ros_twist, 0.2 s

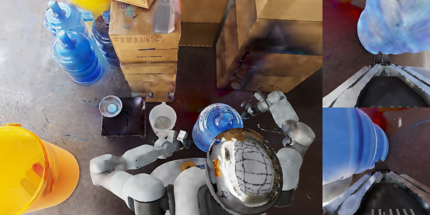R 403 -371 150, -13 61 -78, 55 -61 -57, 0. L 284 -65 147, 16 -69 -70, -46 -68 57, 0. Camera 33 169 1514, 35 -4 -94, -10 -99 0

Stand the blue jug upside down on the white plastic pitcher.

right_twist: {linear: {x: -0.023, y: 0.056, z: -0.001}, angular: {x: 0.02, y: -0.01, z: 0.01}}
right_gripper: {position: 0.000}
left_twist: {linear: {x: 0.020, y: -0.064, z: 0.000}, angular: {x: 0.00, y: 0.00, z: 0.00}}
left_gripper: {position: 0.000}
